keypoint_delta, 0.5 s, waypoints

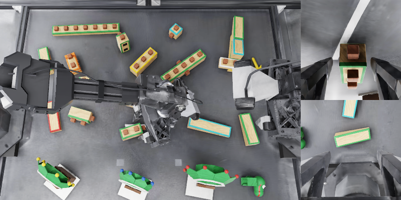R 243 582 155, -11 99 -1, 3 1 100, 56. L -29 779 147, -47 87 -16, 33 -1 -95, 47. Camera 806, 0 96 29, 100 0 0

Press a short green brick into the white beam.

R500500500500500496500500504 L493505496499502509505502494
